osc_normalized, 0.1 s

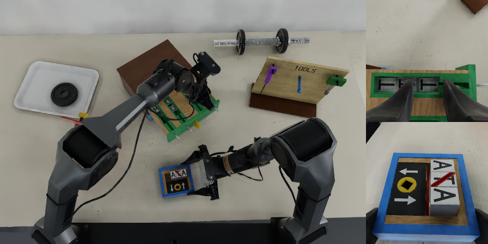R 162 -32 20, -14 81 -57, 99 17 0, 88. L 407 -80 123, 27 -39 -88, -82 -57 0, 31. Camera -1 -4 865, 38 -2 -92, -3 -100 1

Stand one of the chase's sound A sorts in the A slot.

[0.000, 0.000, 0.000, -0.005, 0.000, 0.000, -0.45, -0.012, 0.020, 0.037, 0.000, 0.000, 0.000, 0.42]
